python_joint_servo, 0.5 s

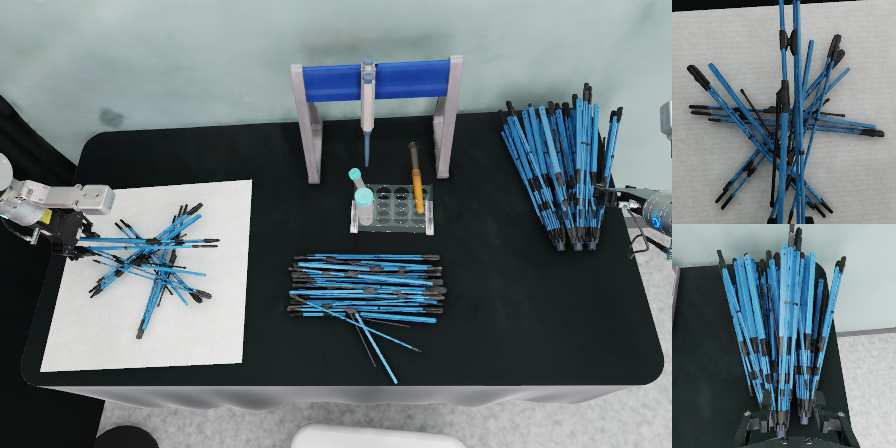R joints 40 69 -41 -98 101 46 -35, 531 -396 182, 64 -2 -77, -5 -100 -2, 40. L joints -95 54 128 -35 -32 -22 -75, 466 534 127, -1 -12 -99, -100 -1 1, 27. Camera 152 -11 876, 42 10 -90, 3 -100 -9
right.servo_j([0.696, 1.207, -0.723, -1.705, 1.757, 0.797, -0.607])
right.gripper.move(0.040)
left.servo_j([-1.663, 0.937, 2.238, -0.612, -0.551, -0.390, -1.302])
left.gripper.move(0.027)

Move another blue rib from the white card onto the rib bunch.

left.servo_j([-1.729, 0.985, 2.241, -0.754, -0.523, -0.308, -1.278])
left.gripper.move(0.000)
